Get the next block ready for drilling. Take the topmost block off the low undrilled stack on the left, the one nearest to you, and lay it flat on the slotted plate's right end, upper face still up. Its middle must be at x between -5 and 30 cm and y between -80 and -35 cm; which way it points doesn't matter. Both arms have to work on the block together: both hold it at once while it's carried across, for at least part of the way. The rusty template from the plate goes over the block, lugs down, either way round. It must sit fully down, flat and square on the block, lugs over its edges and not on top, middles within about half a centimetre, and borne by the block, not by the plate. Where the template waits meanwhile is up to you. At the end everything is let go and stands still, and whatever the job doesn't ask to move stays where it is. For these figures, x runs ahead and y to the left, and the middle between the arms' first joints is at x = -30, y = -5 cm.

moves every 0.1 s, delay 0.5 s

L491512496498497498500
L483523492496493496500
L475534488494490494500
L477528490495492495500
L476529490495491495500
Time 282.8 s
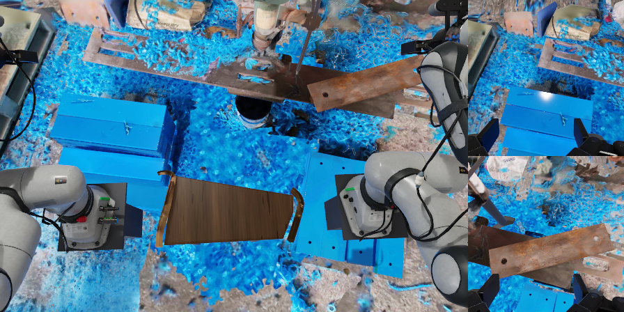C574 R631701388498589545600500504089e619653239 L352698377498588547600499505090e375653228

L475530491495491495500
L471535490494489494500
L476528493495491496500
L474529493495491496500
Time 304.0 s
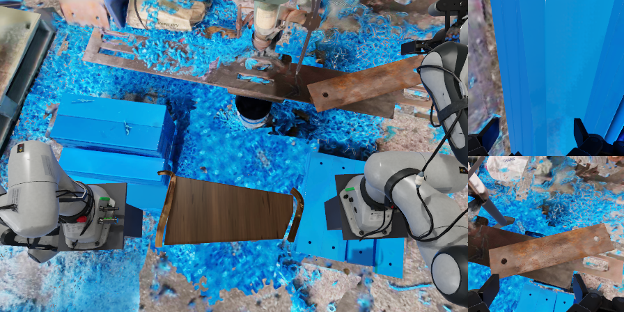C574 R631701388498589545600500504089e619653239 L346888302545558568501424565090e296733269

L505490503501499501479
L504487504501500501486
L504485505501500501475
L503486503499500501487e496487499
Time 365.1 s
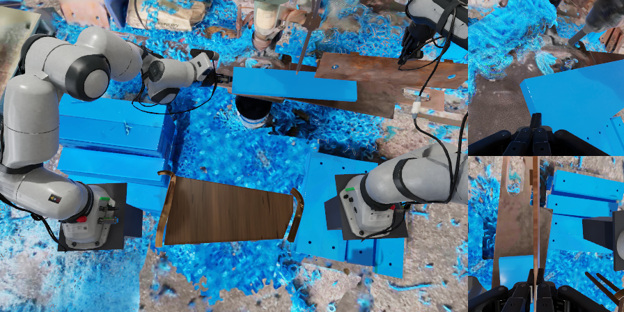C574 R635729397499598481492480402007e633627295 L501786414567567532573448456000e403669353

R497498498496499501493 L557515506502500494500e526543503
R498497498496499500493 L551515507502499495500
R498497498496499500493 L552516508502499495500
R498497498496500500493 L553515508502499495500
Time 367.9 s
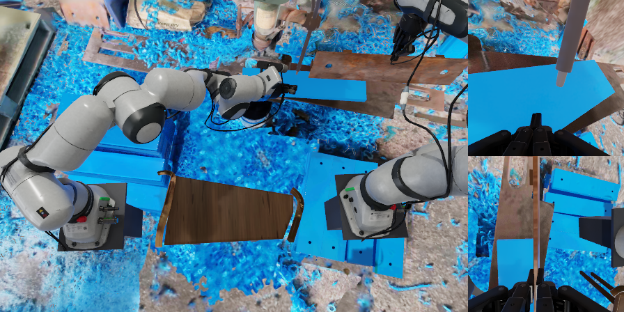C574 R630731401499597475496475403007e629626304 L557785403572561533569445452000e431690340

L478501493497498503500
L481501495497498502500
L484500497497498502500
L485500498497498502500
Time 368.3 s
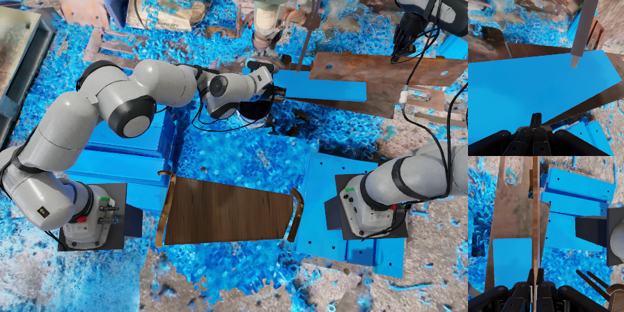C574 R630730400499596472496472404007e629626304 L548783399568566531572448454000e428679339

L486500498497498502500
L487500498498498502500
L490500499
L493501500
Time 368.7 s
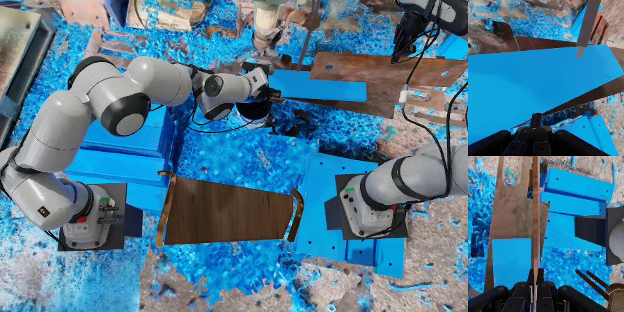C574 R630730400499596472495472404007e629626304 L543783397566569530573449454000e426674338

L495502501
L496502502
L497503503
L497502503
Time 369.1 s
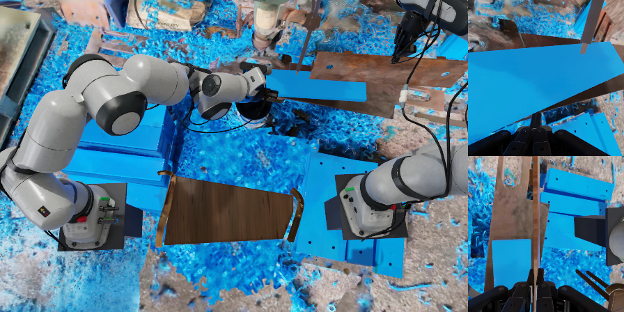C574 R631730400499596472495472404007e629626305 L540782396565571529574451455000e425671338

L498502503
L499501502
hold
hold
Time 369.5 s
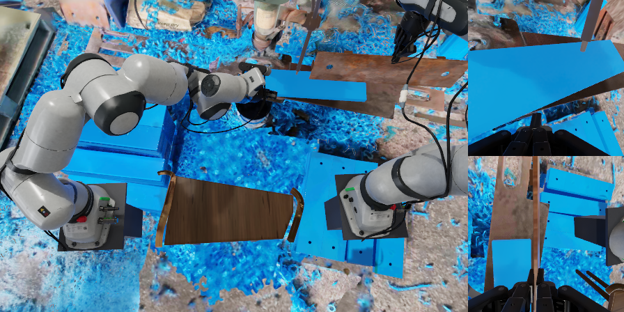C574 R631730400499596472495472404007e629626305 L540782396564571529575451455000e425670338

hold
hold
L487494502
L474488505
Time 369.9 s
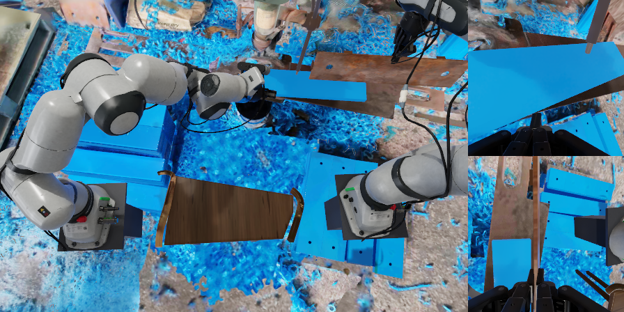C574 R630730400499596472495472404007e629626305 L539783396564571530575451457000e424670338

L464482507
L455482510
L452484509
L452488509500503499500
L453491508500503499500
L454493509500504499500
L456493509501504499500
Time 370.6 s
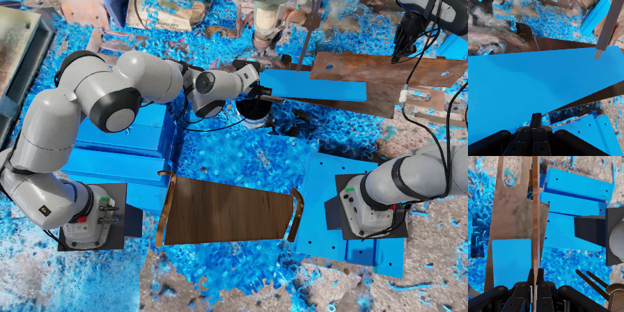C574 R631730400499596472495472404007e629626305 L531780400563572531577451459000e420667339

L458495511501504499500
L460496512502504499500
L465497511502504498500
L475496508502504498500
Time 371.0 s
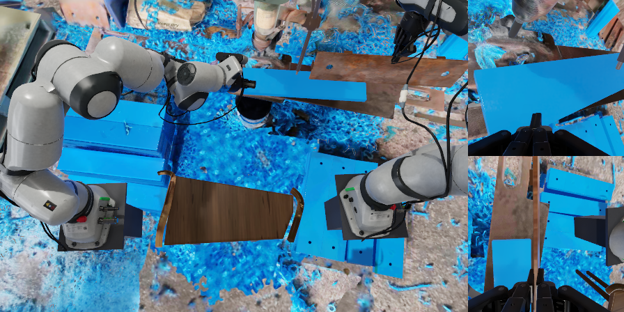C574 R631730400499596472495472404007e629626305 L518779404562572531577451460000e411662343

L489501507502504497500
L501505506503504496500
L509508506503504496500
L512511506503504495500
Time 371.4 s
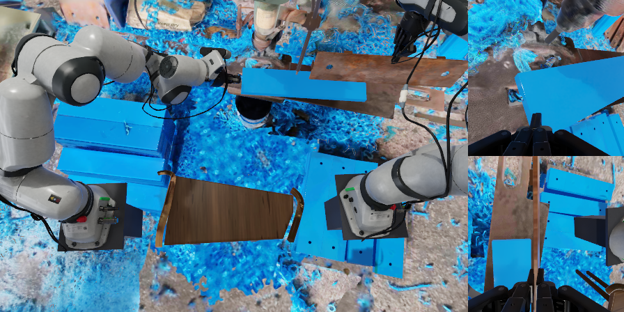C574 R631730400499596472495472404007e629626305 L502780410561573530578451461000e400660348

L512512508503504495500
L512512512503503495500
L512511515503503496500
L512510516504503496500
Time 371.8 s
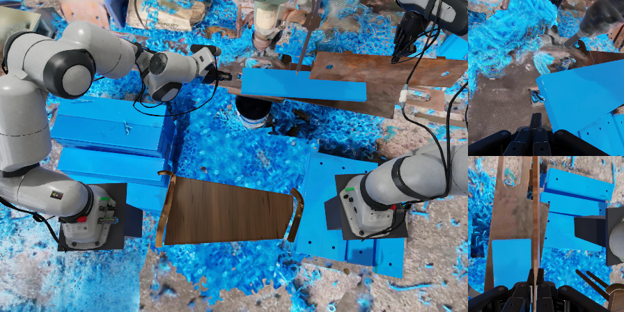C574 R631730400499596472495472404007e629626305 L497781412561573530578452461000e396661351

L512509516504503496500
L512508515504503496500e496524516
L512505513504503496500e495521514
L512503512503503495500
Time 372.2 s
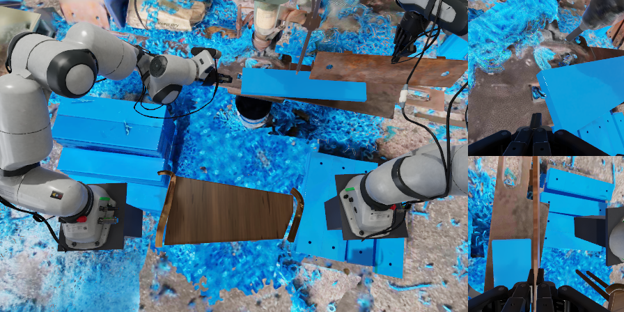C574 R631730400499596472495472404007e629626305 L497785412562573529577451461000e396663352

L512500510502502495500
L511499511502501495500e496515510
L510498512503501495500
L511498511503501496500
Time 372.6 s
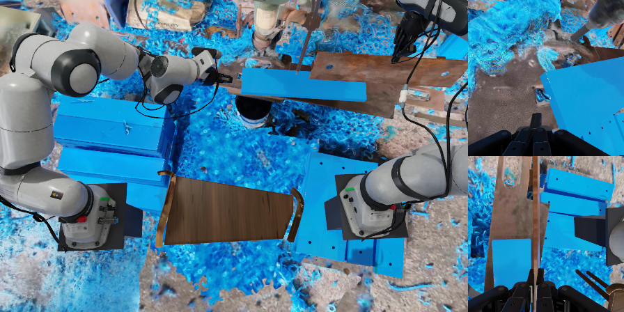C574 R631730400499596472495472404007e629626305 L497787414562573530577451459000e396665354

L510500509502501496500
L508502505501501497500
L505502503
hold
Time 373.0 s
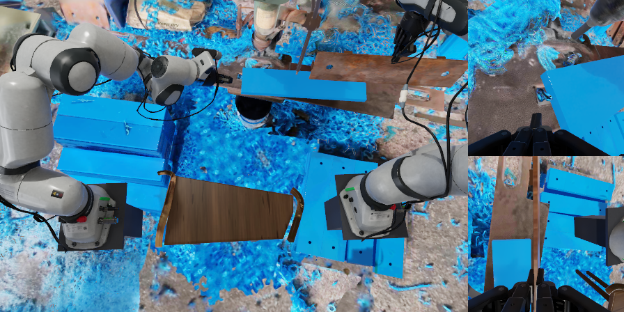C574 R631730400499596472495472404007e629626305 L497787414563572530576451458000e396667355

hold
L499497498
L499496498
L499497498
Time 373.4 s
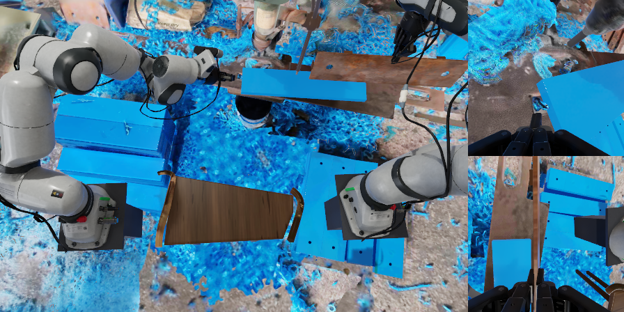C574 R631730400499596472495472404007e629626305 L500788416565570530575449457000e396669357

L498497498
L497498498
L497498498
L497498499
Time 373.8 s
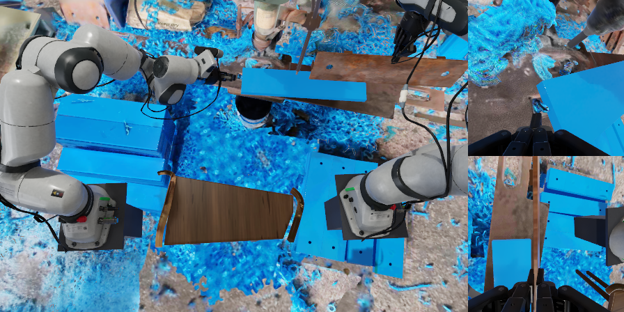C574 R631730400499596472495472404007e629626305 L501788417566569530574448457000e395671357

L497498499
L497498498
L498498498
L498499498
L497500497
L497501497
L497502497
L498502498
L498501500
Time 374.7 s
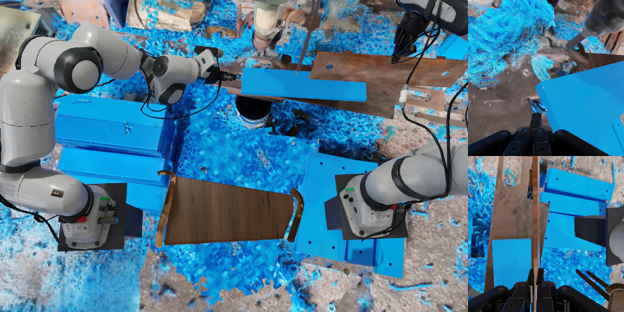C574 R631730400499596472495472404007e629626304 L501787417566569530574448457000e395671357

hold
L499502502
L500503501
L501504501
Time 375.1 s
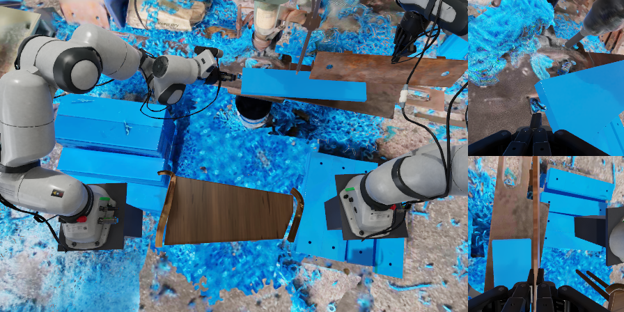C574 R631730400499596472495472404007e629626304 L500787416566569530574448457000e395670357

L502505500
L503506500
L503507500
L504508500
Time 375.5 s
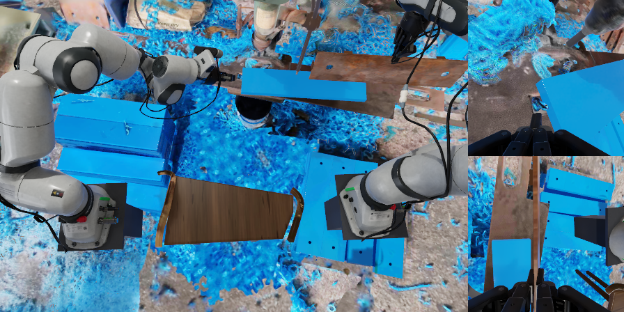C574 R631730400499596472495472404007e629626304 L500787416565570530574449457000e395670357

L505509500
L506509500
L506510500
L507511500
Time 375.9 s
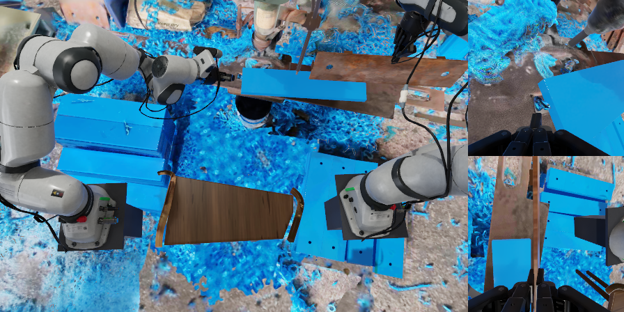C574 R631730400499596472495472404007e629626304 L499788416565570530575449457000e395670357

L507512500
L508513500
L508513501
L509514501
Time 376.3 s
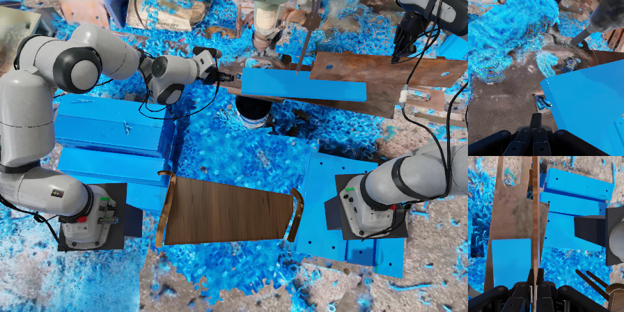C574 R631730399499596472495472404007e629626304 L499789416565570530575449457000e395670357

L509514501
L509513502
L510512502
L510510503
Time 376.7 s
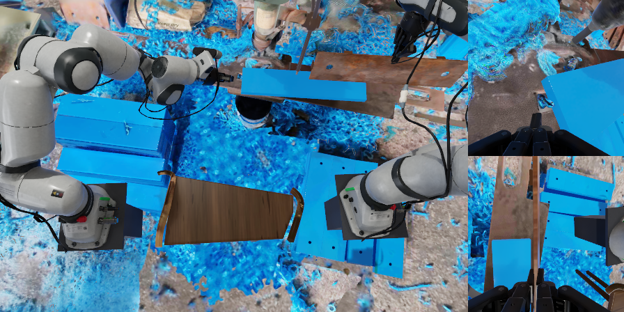C574 R631730399499596472495472404007e629626304 L498789416564571530575450457000e396670357

L510509503
L510509503
L510508504
L508508504
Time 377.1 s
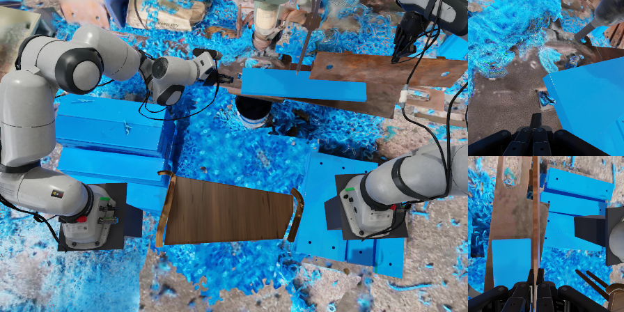C574 R631730399499596472495472404007e629626304 L498791415564571530575450457000e396670357

L505508504
L500500500
L500500500500500500500
hold
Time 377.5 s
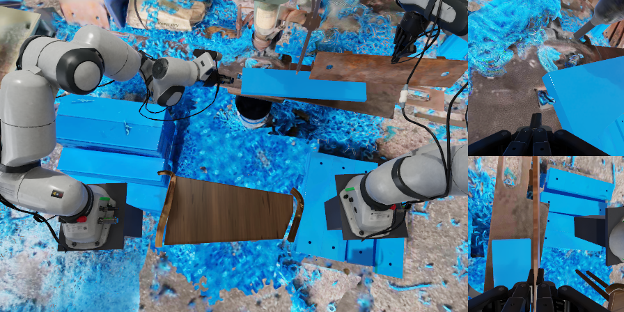C574 R631730399499596472495472404007e629626304 L499791415565570530575449457000e396671357

hold
L502499499
L505499499
L509499499
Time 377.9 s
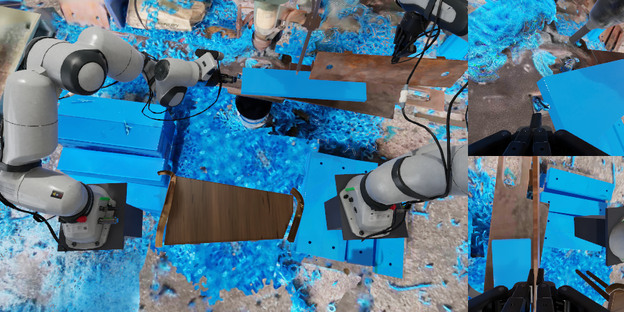C574 R631730399499596472495472404007e629626304 L501791416566568531573448457000e397673358

L512499499
L514499500501501500500
L514499500
L514499501
L513499502
L517499501501500500500
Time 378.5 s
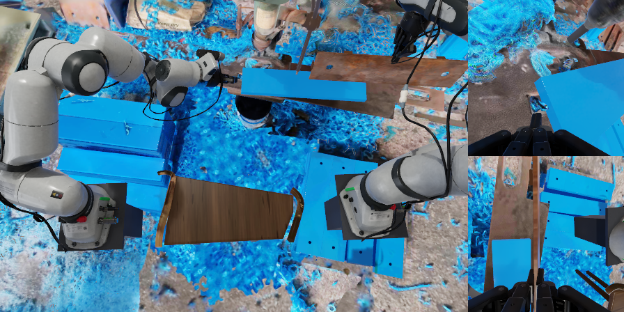C574 R631730400499596472495472404007e629626304 L503791416567568530573448456000e398674358

L523499499
L531499498501500498500
L536499497
L541499496502501497500
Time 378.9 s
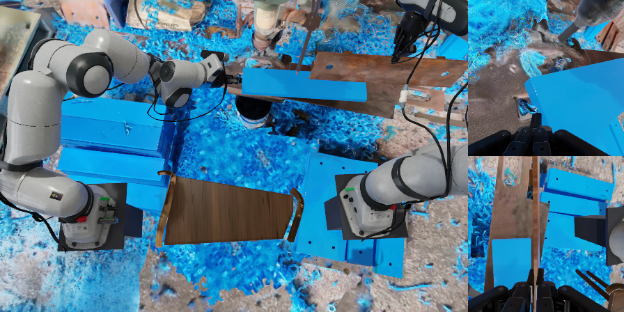C574 R631730400499596472495472404007e629626304 L507791415567567531573447456000e401675357

L543499496502501497500
L543499497502501497500
L543499498502501497500
L543499499502501498500
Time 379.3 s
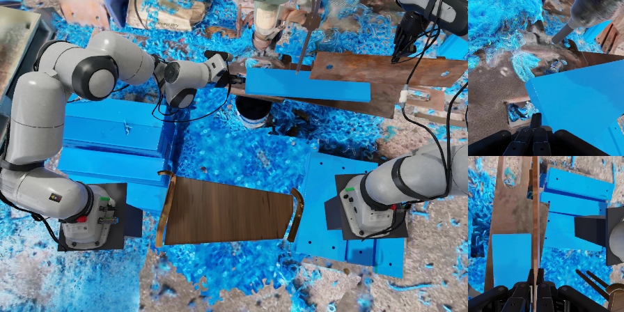C574 R631730400499596472495472404007e629626304 L512791415568566531572447456000e405677356

L542499500502500498500
L542499500502500498500
L543499499502501498500
L543499499502501497500
